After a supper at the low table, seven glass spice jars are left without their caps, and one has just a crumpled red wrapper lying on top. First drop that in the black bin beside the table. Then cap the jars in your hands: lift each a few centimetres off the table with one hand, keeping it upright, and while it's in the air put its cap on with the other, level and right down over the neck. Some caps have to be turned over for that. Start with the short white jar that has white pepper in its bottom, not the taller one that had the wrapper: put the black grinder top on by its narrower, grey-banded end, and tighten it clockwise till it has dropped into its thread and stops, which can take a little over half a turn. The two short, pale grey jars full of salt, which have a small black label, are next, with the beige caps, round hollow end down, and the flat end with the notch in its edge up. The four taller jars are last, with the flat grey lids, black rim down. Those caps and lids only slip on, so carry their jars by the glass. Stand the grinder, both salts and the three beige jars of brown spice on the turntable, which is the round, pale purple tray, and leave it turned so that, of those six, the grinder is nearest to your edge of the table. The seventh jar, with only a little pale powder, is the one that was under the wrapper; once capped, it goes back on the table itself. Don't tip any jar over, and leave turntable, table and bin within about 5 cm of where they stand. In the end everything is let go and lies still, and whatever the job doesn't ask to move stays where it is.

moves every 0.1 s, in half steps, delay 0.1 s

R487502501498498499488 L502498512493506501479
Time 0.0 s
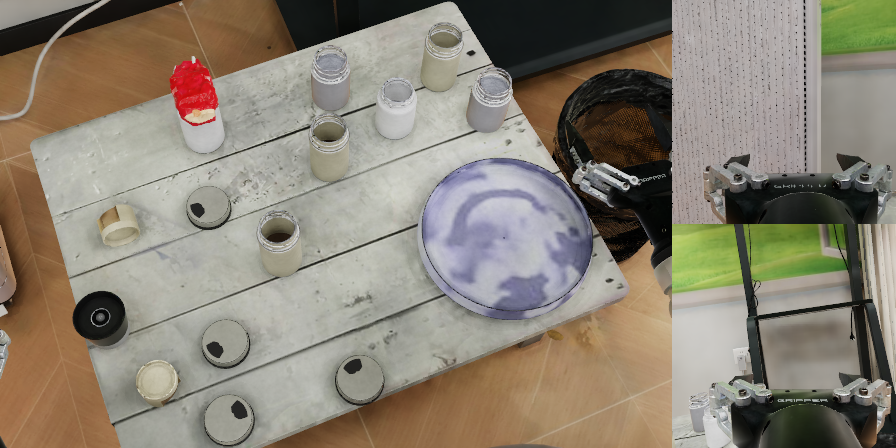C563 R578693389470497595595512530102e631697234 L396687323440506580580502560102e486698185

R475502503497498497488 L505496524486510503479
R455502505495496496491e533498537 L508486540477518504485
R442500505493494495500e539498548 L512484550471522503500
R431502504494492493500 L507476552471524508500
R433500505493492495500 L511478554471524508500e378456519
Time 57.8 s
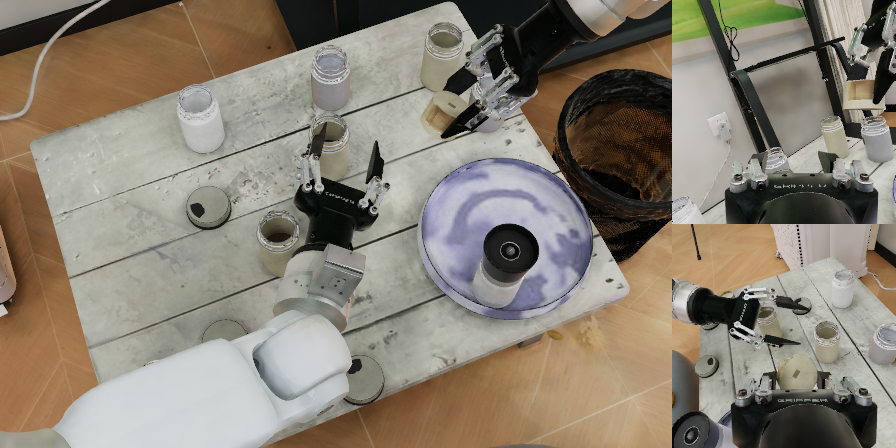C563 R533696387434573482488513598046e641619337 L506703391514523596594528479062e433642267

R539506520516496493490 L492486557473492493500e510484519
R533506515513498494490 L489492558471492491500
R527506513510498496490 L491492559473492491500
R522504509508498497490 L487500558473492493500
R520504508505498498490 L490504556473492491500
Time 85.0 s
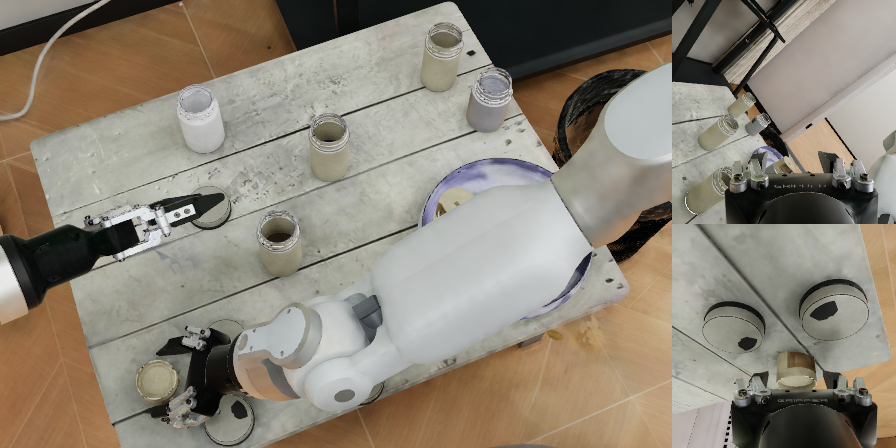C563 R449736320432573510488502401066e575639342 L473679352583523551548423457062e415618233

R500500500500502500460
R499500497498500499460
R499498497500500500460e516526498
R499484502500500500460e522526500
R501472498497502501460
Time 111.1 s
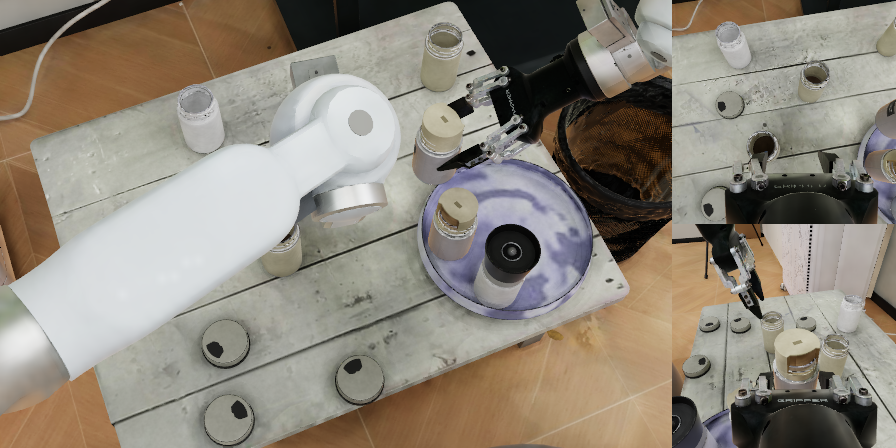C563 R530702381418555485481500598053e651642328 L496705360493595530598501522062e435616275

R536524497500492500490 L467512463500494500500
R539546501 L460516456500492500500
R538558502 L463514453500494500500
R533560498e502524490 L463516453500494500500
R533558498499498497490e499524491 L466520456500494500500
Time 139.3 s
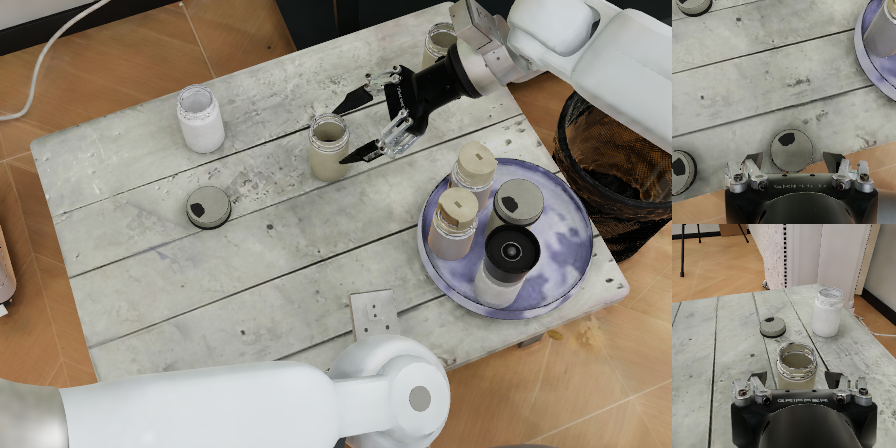C563 R501721396418555487484500599070e617658338 L509734321496595531599501512073e434621274

R490514498 L498514504
R490514498 L498514506e497516497
R491512501 L498514504e497516497
R492510499 L499510502
R492510499 L496508505
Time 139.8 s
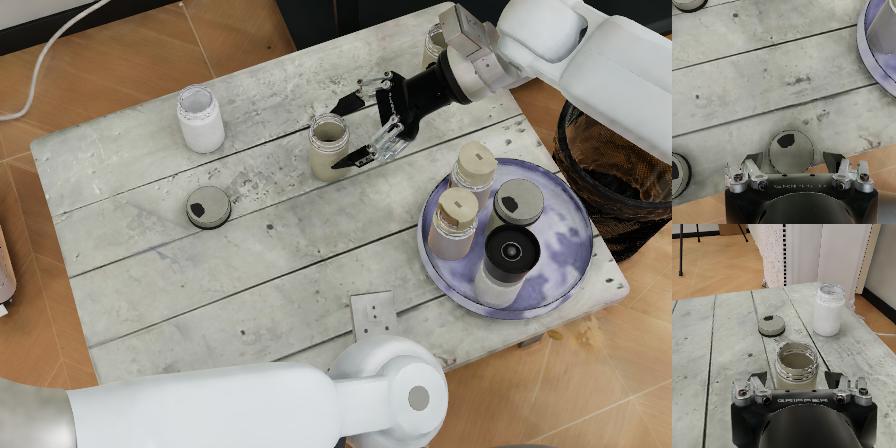C563 R498724395418555487484500599070e614659338 L509737322496595531599501512073e434623274

R492510499 L498510506
R494508500 L499508502
R499506502 L498504499
R502504501
hold
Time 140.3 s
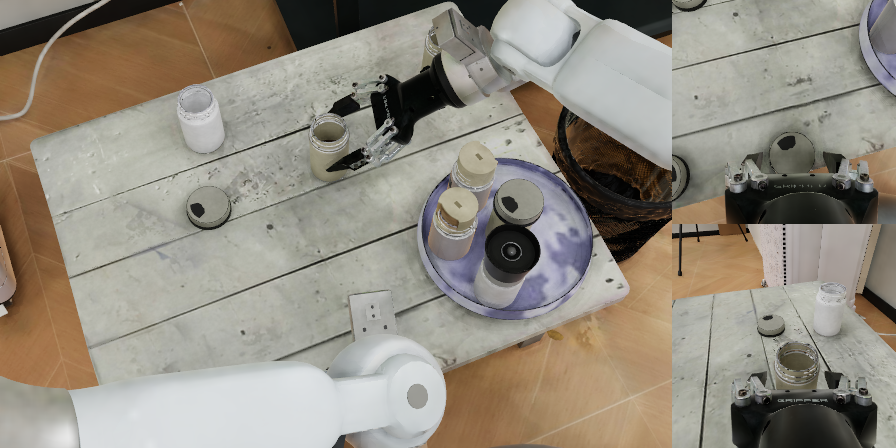C563 R497725395418555487485500599070e613659338 L509738323496595531599501512073e434624274

hold
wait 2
R500500500500500500460 L498502499500500500460
R500500500500500500460 L500502500500500500460
R500498500500500500460 L500500500498500499460
R500498500500500500460 L500500500500500500460
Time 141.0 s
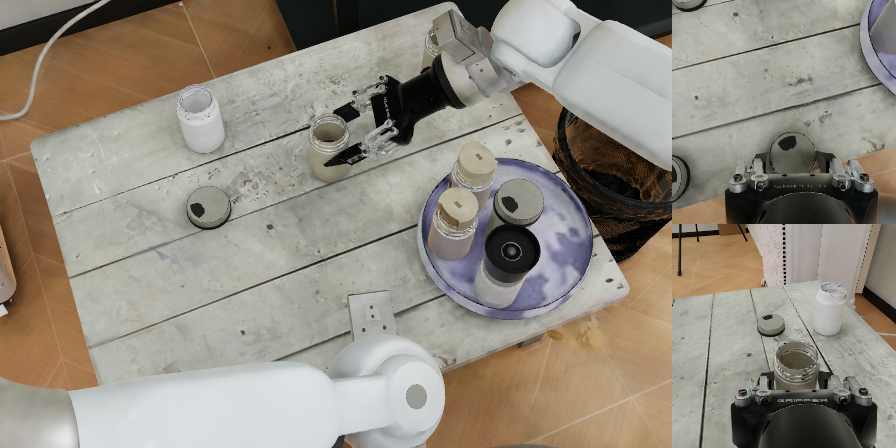C563 R497725395418555487485500599051e614659338 L509738323496595531599501512056e434624274

R500486500500500500460 L500486500500500500460
R500472500500500500460 L500474500500500500460
R505448487 L503450519503500499490
R509428471 L504432534506500500490
R513438462 L504430549508500501490
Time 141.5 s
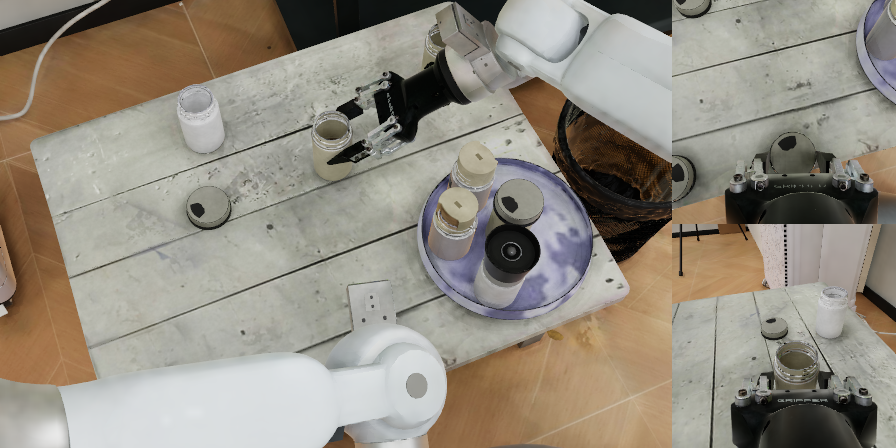C563 R499718392418556487485501599051e619658337 L509731325495595532599501513056e434621274

R513458458 L506436554508500501490e502482501
R513476458 L506446554508500501490e503490503
R513484462 L509446553511500500490
R512490466 L506444554513500501490
R510494470 L505446552513502501490
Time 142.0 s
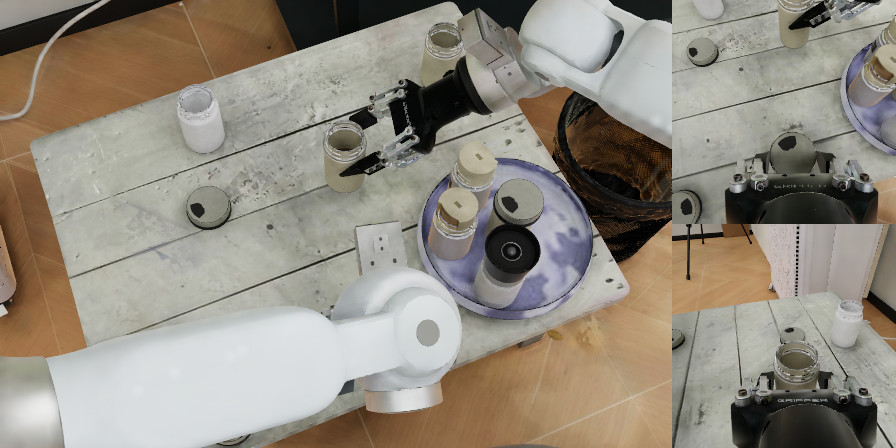C563 R503713383418556487485500599051e630656334 L510717338495592539599500513056e434616274

R509494473 L505446552516502502490
R507492477 L506444554518500503490
R508494480 L506448548516500502490
R504494484e513510488 L505452545514500502490
R502494490e511510489 L504460538511500500490
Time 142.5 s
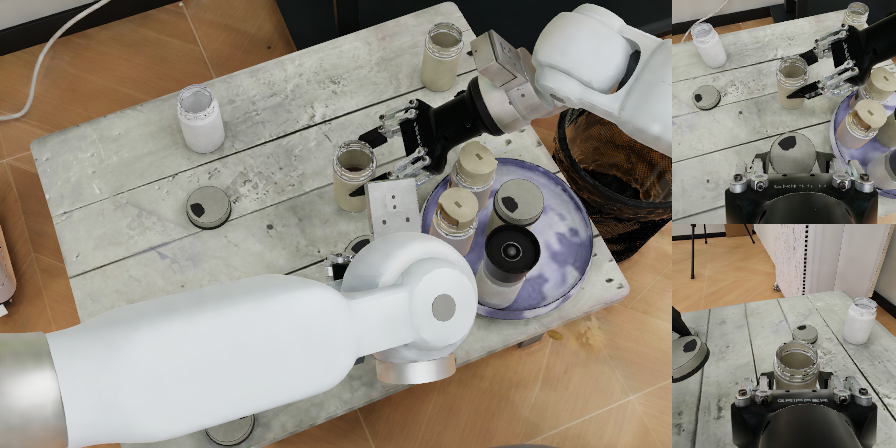C563 R505714378418556487485500599051e635657332 L510706348493587549599501512056e436612276

R501490492 L504466532508500501490
R502492494 L504472528506500500490
R502492496 L504476521506500500490
R499494497 L503478519
R499494497 L503484514
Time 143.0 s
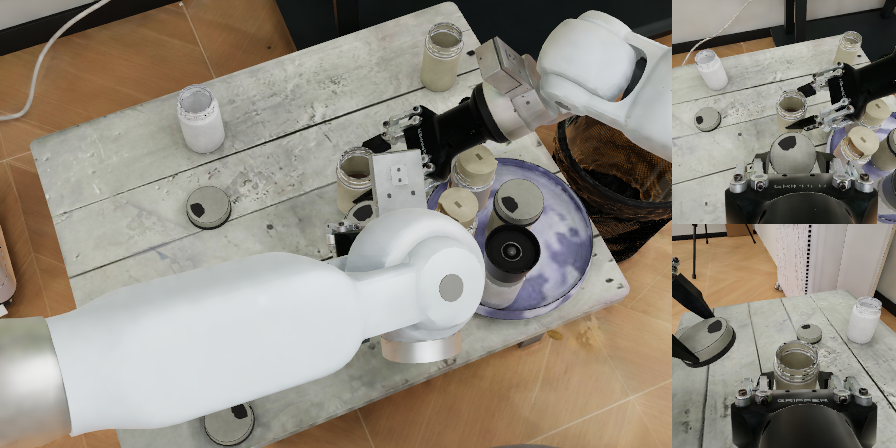C563 R506713375418556487484500599051e637658330 L511700355493584554599500513056e437609276

R502494496 L503490510
R504492491 L503494503e506484502
R503492493 L504496502e506482502
R501492492 L499496502
R501494492
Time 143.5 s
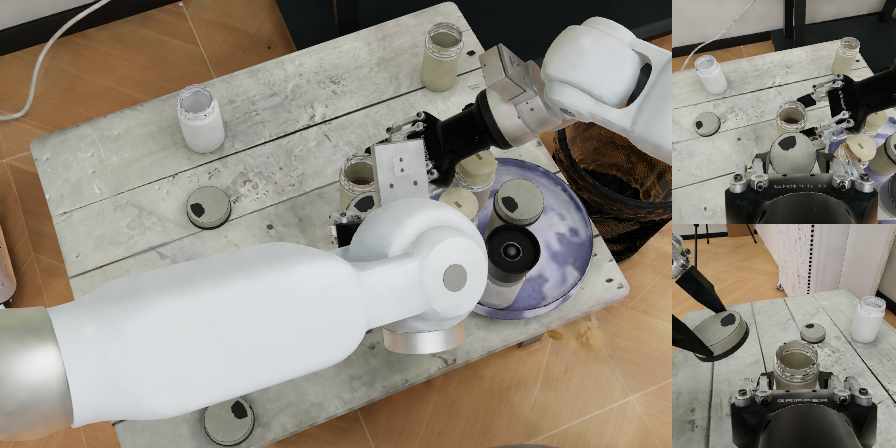C563 R507714373418556487484500599051e638658329 L511698356493583555599501513056e437607277

R500494496
R500494500
R498492504
R498492504
R497492503
R497492503
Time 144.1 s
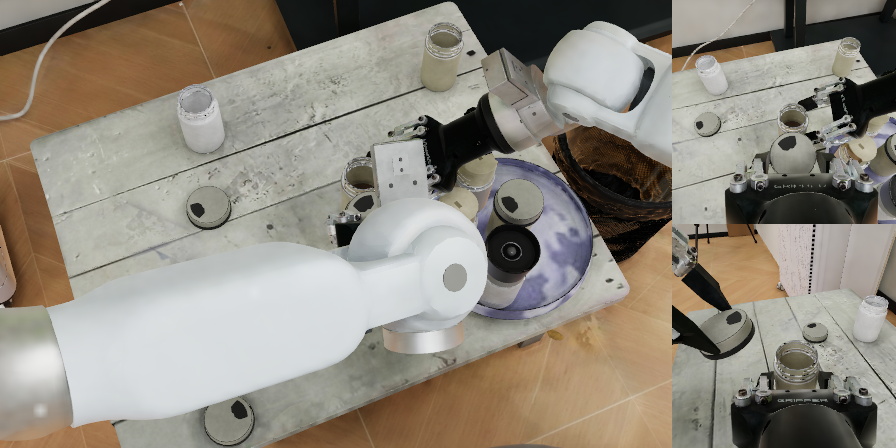C563 R507714372418556487484500599051e639658329 L511698356492583555599501513056e438607277

R499494502
hold
hold
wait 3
L498502521504500502490
L495506543506500502490
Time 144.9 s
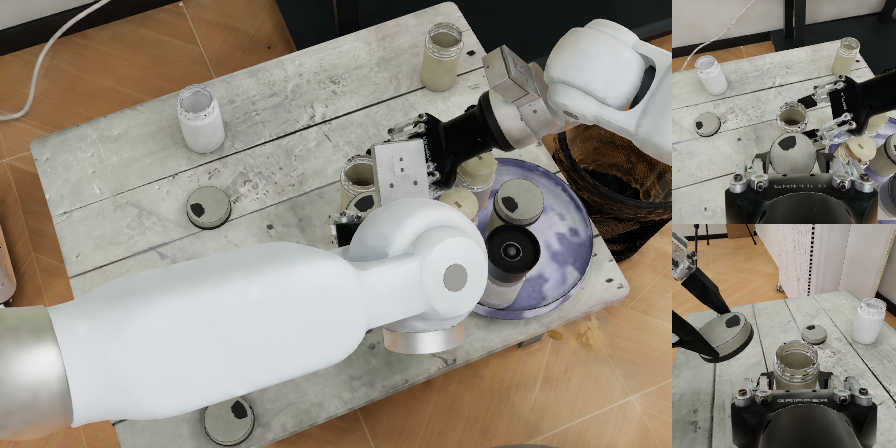C563 R507713373418555487485500599051e639658329 L511698357493583555599501512056e438607277

L492508553506500502490
L489510554504500502490
L489510554504500502490
L490510552506498502490e508526512
L492508531e503524508
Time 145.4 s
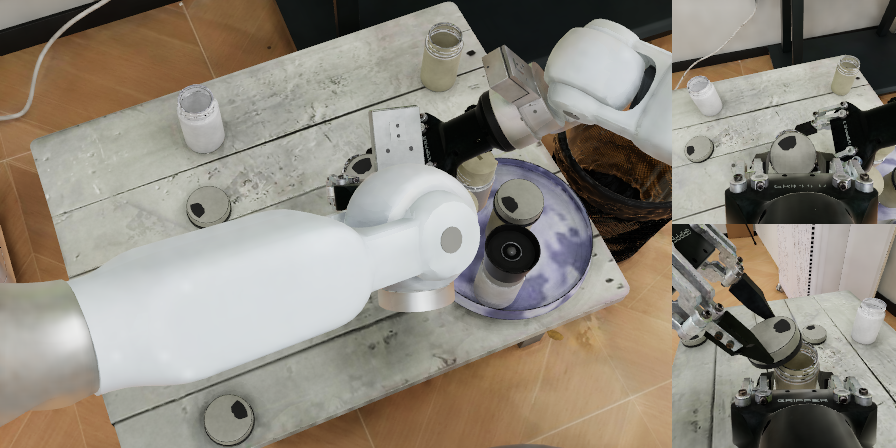C563 R507713373418555487485500599051e639658329 L510699370492580560599501512056e441608280

L496514509
L497514503
L498514504
L497512507
L496510509
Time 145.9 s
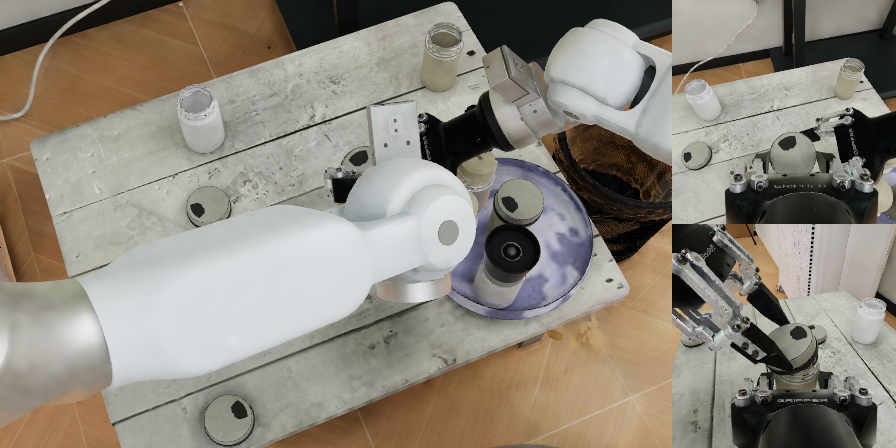C563 R507713373418555487485500599051e639658329 L510701373492579560599501512056e441612281

L496508509
L497506507
L497506507
L494504509
R497500497 L494504509
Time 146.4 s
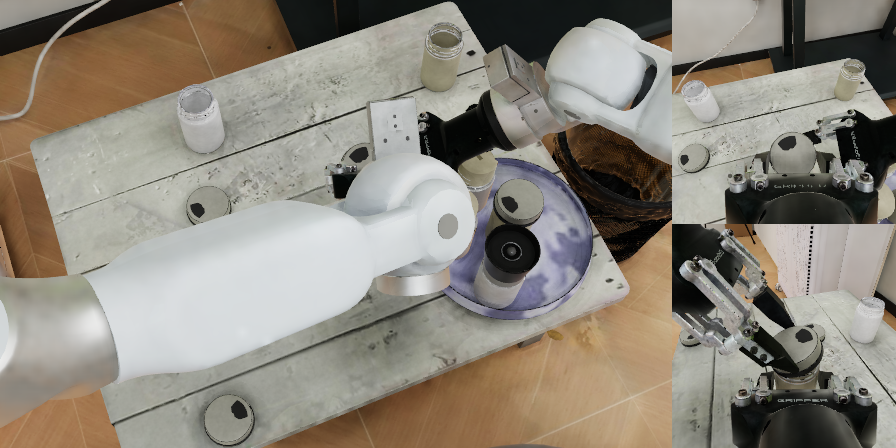C563 R507713373418556488485500599051e639657329 L510702374492579560599501512056e442612282

R496500494 L493504508492500499490
R496498494 L493502508484500498490
L494496510481498499490e510504508
L495494511479498498490e513508512
L497496512478498495490
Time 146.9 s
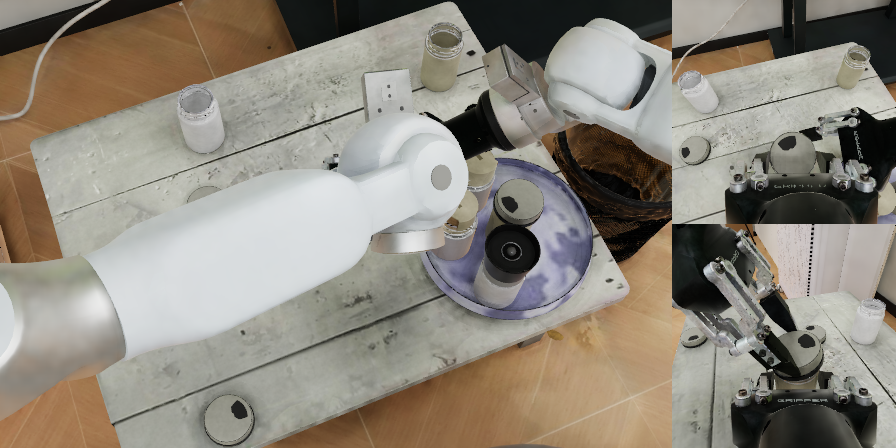C563 R507712373418555487485500599051e639658329 L509704374493586550599502512056e444612284

L497496512478498495490
L497496512482498497490
L496496509486500498490
L497500507490500498490e510520508
L498504504492498499490e506526507
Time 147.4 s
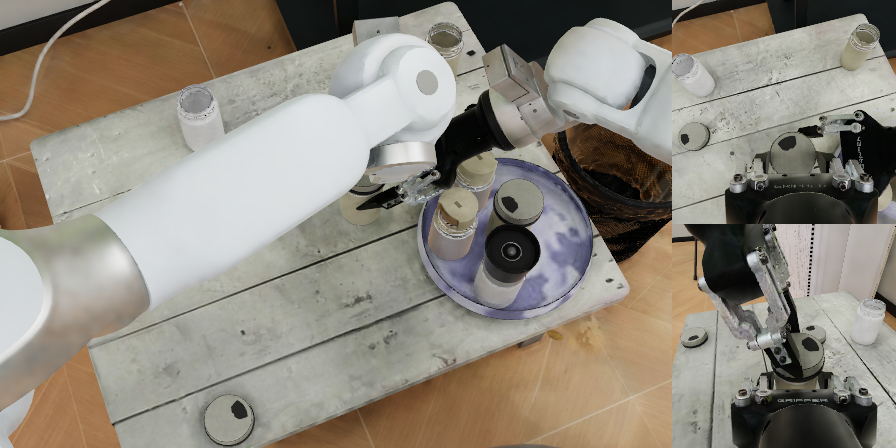C563 R507712373418555487485500599051e639658329 L509704374495594534599501512056e448612287

L500510500
L501514498
L499512497
L499508497
L499504497
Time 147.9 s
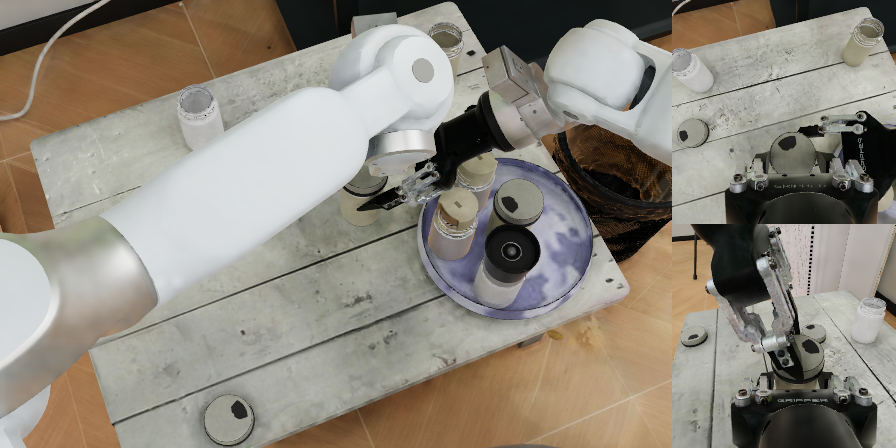C563 R507713373418555487485500599051e639658329 L509706374495595531599501512056e448616287

L499504497
L498504499
L498504499
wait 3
L498502499500500500519
L498502499500500500519
L500484494500500500516
R503502503 L500464489502500501505
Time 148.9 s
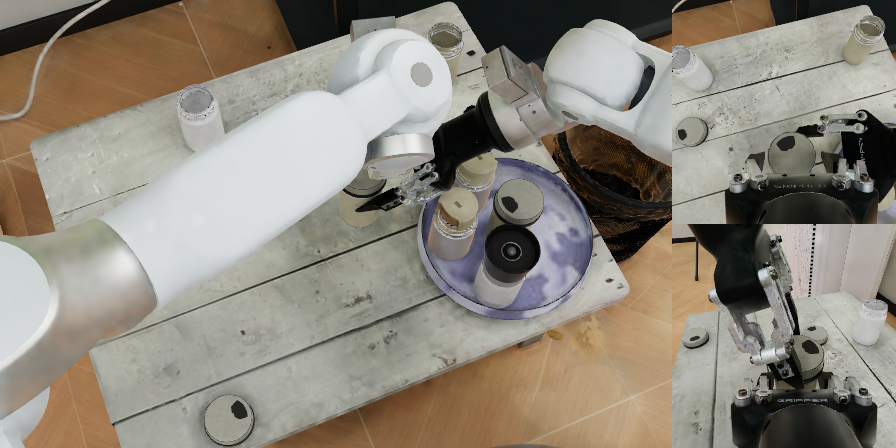C563 R506712372418555487484500599051e639658329 L509707374496595531599501512070e448616287

R503504503 L496452477502498501500
R503502503 L492452462
R503502503 L483476456502494501500e468496472
R503502503 L478498454502492501500e466508471
R517480505 L479516451500492500500
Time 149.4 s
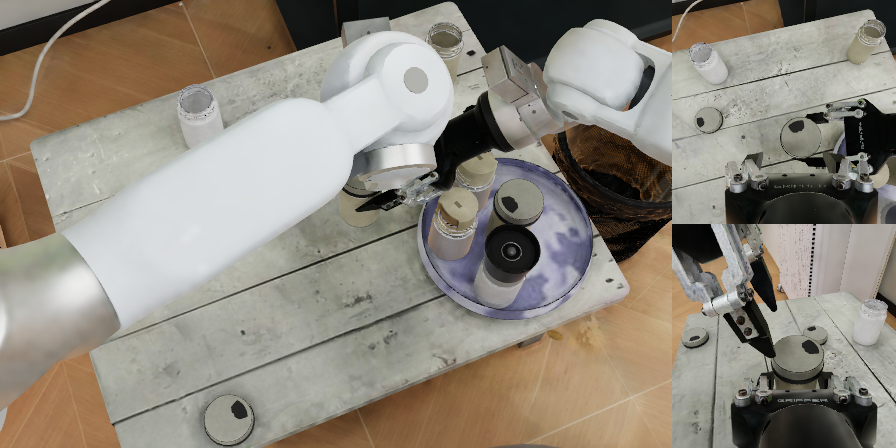C563 R506712372418555487484500599051e640657329 L506699366494595531599501516073e443612283

R531460508 L478518454500494500500
R540442512 L480518459500494500500
R543438511 L482514465
R546438510 L485512468500496500500
R530458506 L489506480
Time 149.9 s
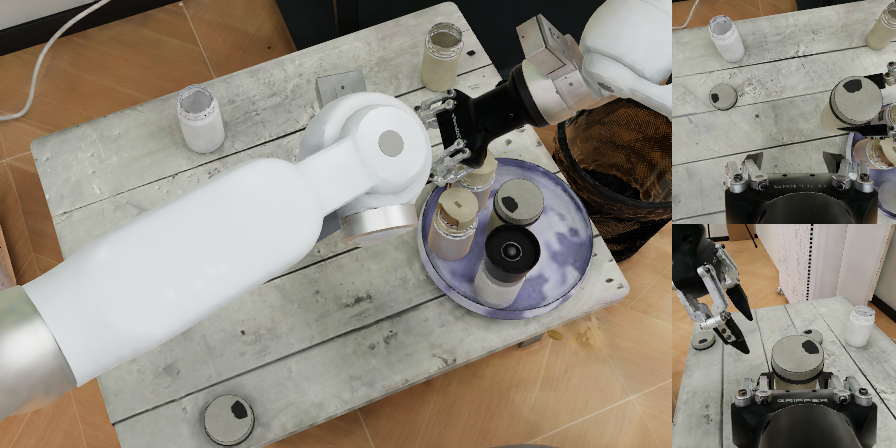C563 R516700375418555487485500599051e646652327 L501704355493595531597500522073e436615276

R536464508 L487508478500496500500
R547462506 L482512471500494500500
R549462513 L482514469
R545472512 L482514465500496500500
R547480506 L478516459500494500500
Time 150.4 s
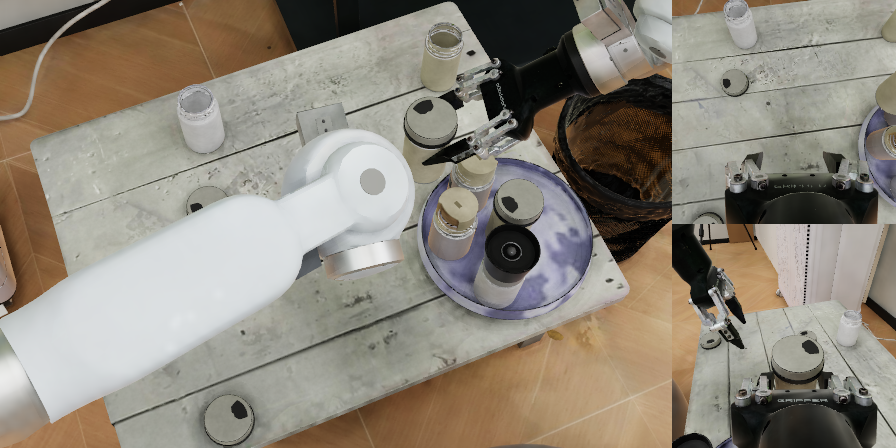C563 R525693377418555487485500599051e652647325 L497706349492595531597500526073e432616272

R556488512 L474520453499494502500
R557494514 L474520453499494502500
R559500515 L476520452500494500500
R559502513 L474520453500494500500
R559502513 L476520452500494500500
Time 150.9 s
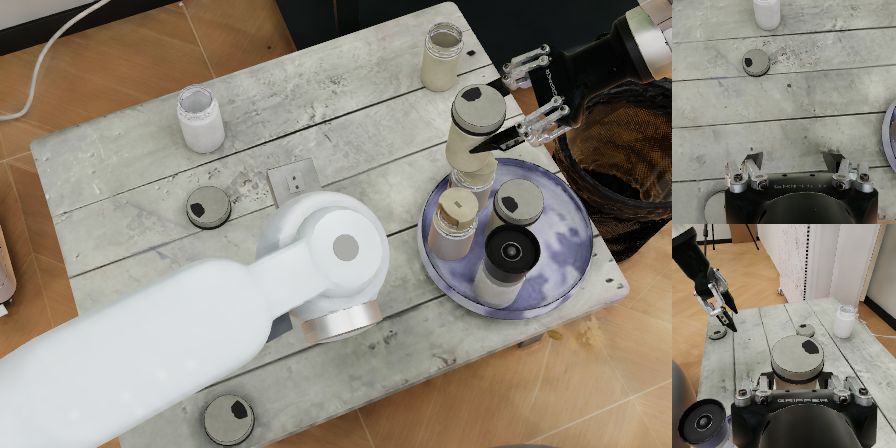C563 R538690379418555487484500599051e658643321 L491711339489595530595501532073e426618263

R559502513 L476520452
R559502513 L476520452500496500500
R559504515e518498482 L476520453e481494462
R555514514e516502483 L476520452498496499500e482492460
R553524513 L474518453
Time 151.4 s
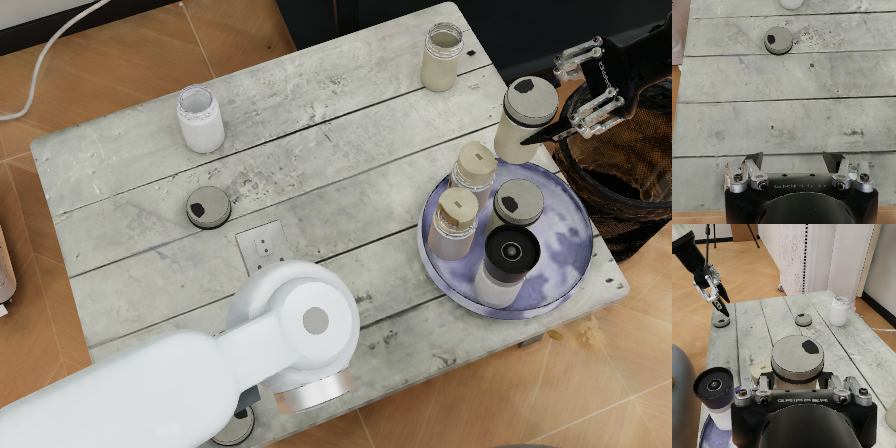C563 R554691382418555487484499599051e663641317 L484717326488595529593500536073e421620253

R542540508 L475518455
R529552508 L476520453
R514560502 L476520453
R505566498 L478520454
R500564496 L481516458500498500500
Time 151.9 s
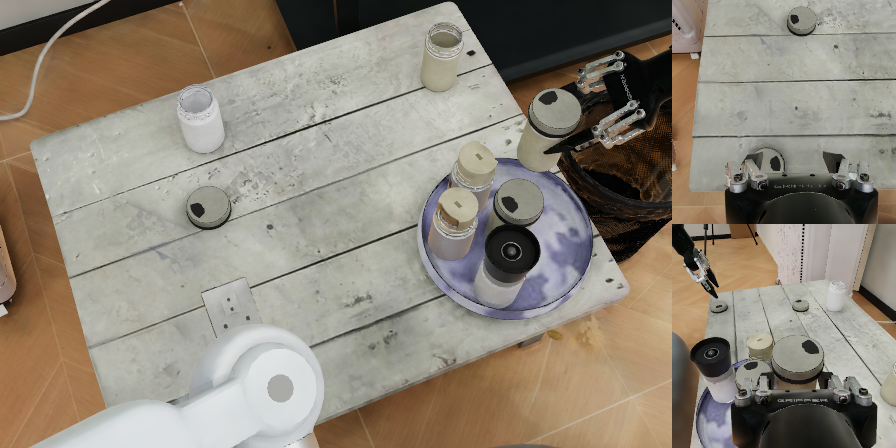C563 R560702384417555488485499599051e664643316 L477722315488595530593500537073e417620242

R502562496 L485514464
R502540496 L493508480
R501534498 L492506484
R500534500 L492506484
R499532497 L493506484
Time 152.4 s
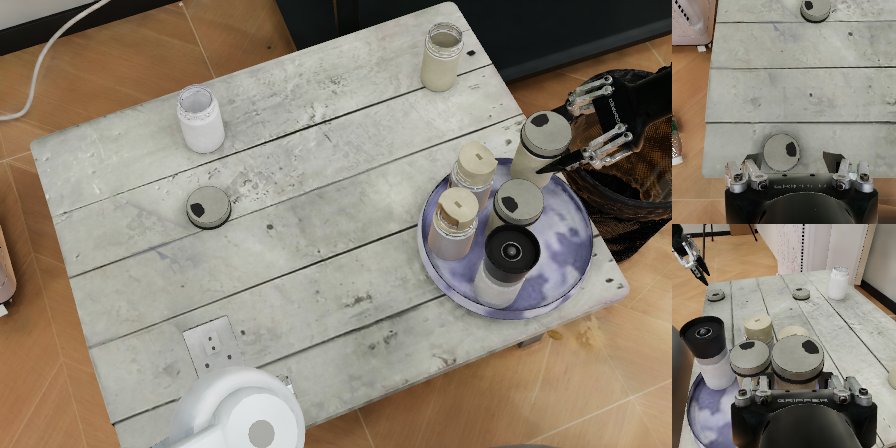C563 R560711384417555488485499599051e662646316 L474724310488595530593500538073e415621235

R500526496 L496504488
R501524498 L493502491
R501524498 L496502490
R501522498 L497502490e498490495
R499520497 L497502492e498490495
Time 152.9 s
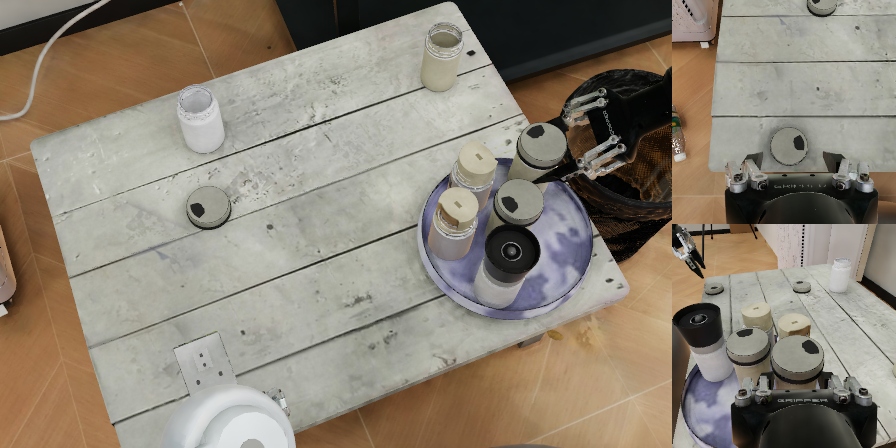C563 R560717384417555487485499599051e660648317 L473726307488595529593500537073e414621232

R499518497 L493500495
R499516497 L496500498
R501518498
R501514498
R502510496
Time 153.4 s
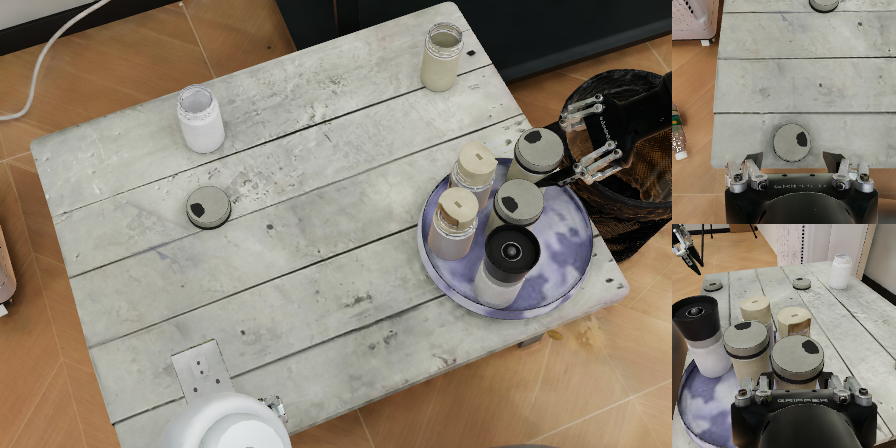C563 R560720384417555487485499599051e660649317 L472726306488595529593500537073e414620231

R499504497
R501504498
R501504498
R499504497
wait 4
R500500500500502500514
R500500500500502500511
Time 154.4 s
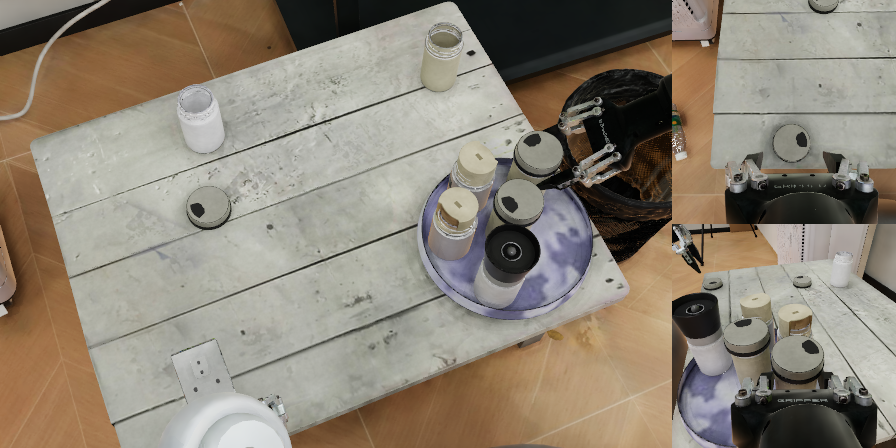C563 R560721384418555488485500599051e660649317 L472726306488595529593500537073e414620231

R515488500501500498509
R531480504
R552462510
R562450512
R541442525502506501500
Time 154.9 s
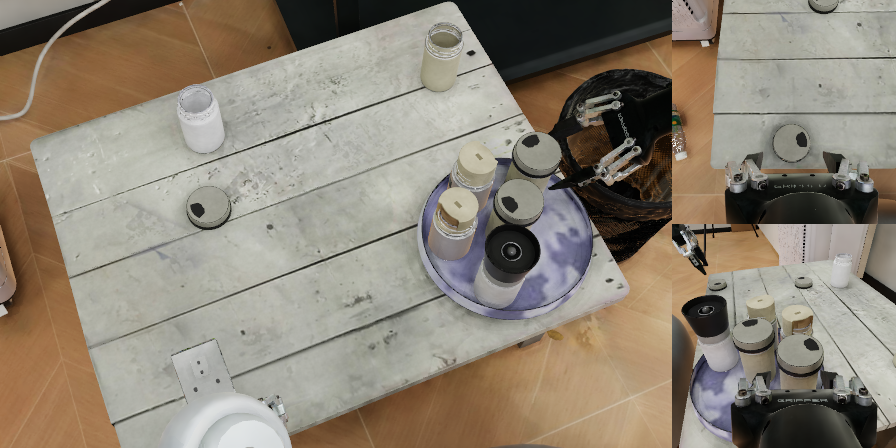C563 R566716383418556487484500599060e662646316 L472726306488595529593500537073e414620231

R514440536502510501500
R487460542502512501500
R474480548502514501500
R469496550500516500500
R469498550500516500500
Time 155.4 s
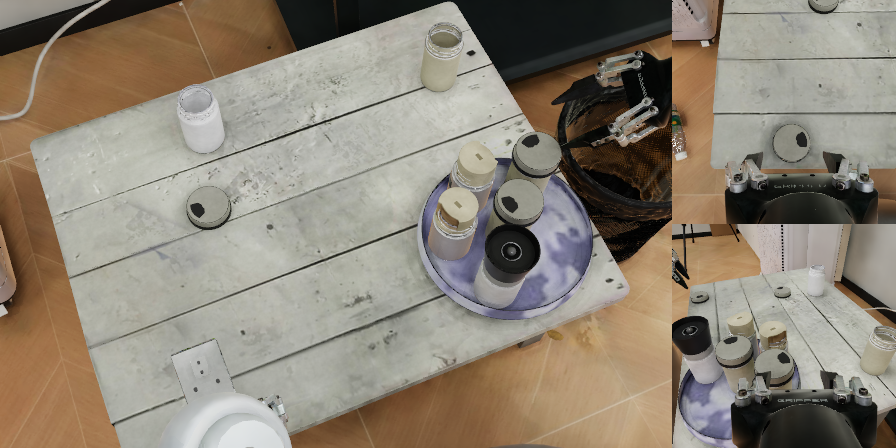C563 R566707394417556496496500600060e663644316 L472726306488595529593500537073e414620231

R471496551500516500500
R471496551501516503500
R470496553501516503500
R471498551500518500500
R471498551500518500500
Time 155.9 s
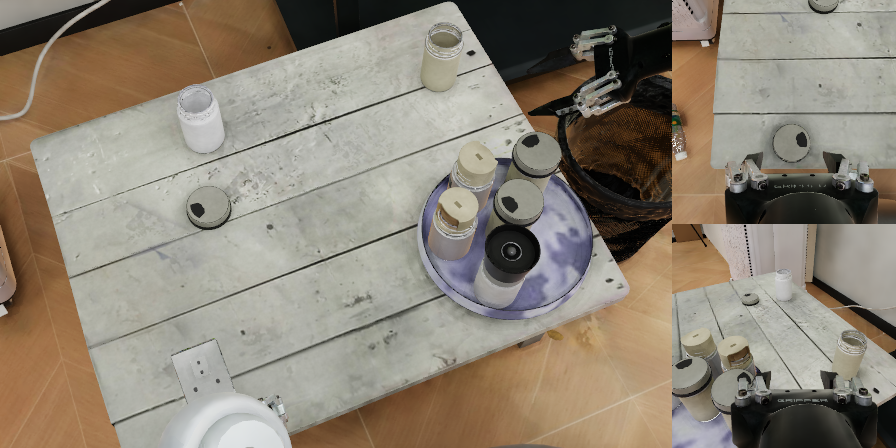C563 R559707407417556509511500599060e657648320 L472726306488595529593500537073e414620231

R470498548502516501500
R469500550502516501500
R469502550500516500500e468526515
R472504549499514502500e466526514
R472506547501514503500
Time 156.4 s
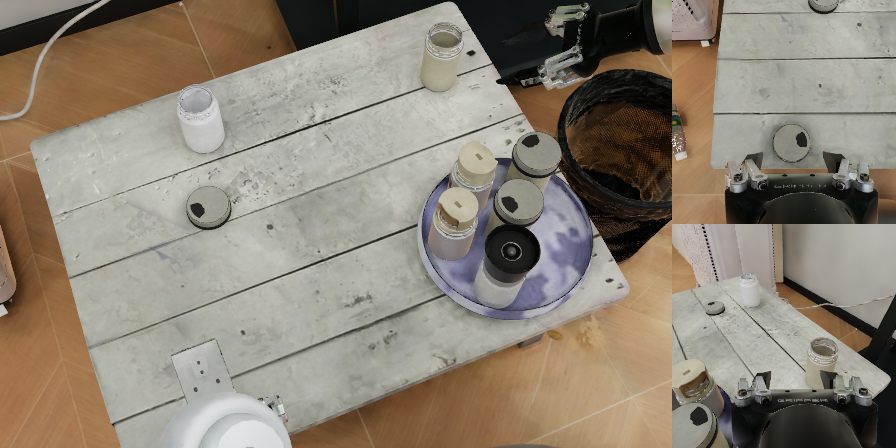C563 R551708418419555520523500597060e651651324 L472726306488595529593500537073e414620231

R486508529500510500500
R487504523500508500500
R488506530500510500500
R489504521500506500500
R491504518500506500500
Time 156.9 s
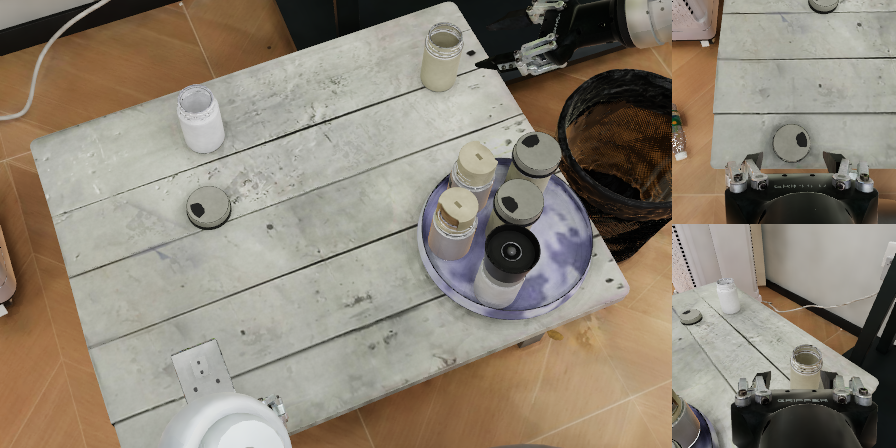C563 R547710425421555526530500595060e646654326 L472726306488595529593500537073e414620231

R494504519500506500500
R492504514
R494502515500506500500
R496504516500506500500
R494502510
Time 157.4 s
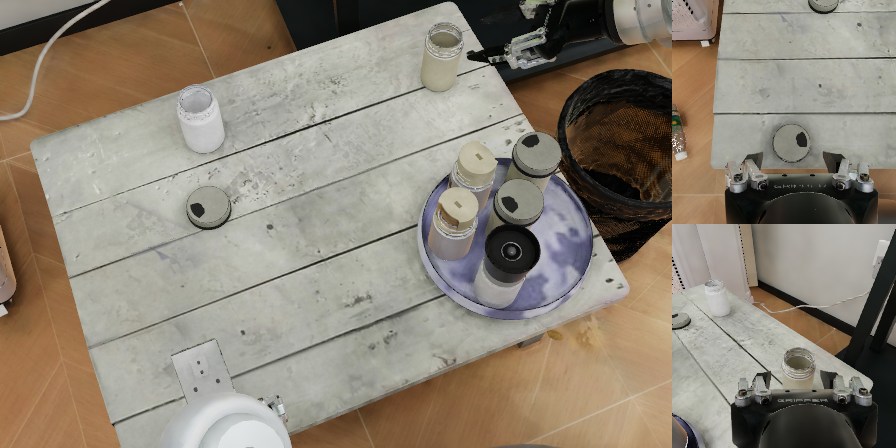C563 R546711428422555529534500594060e644655327 L472726306488595529593500537073e414620231

R494502510500504500500
R495502513
R497502507
R500500504
hold
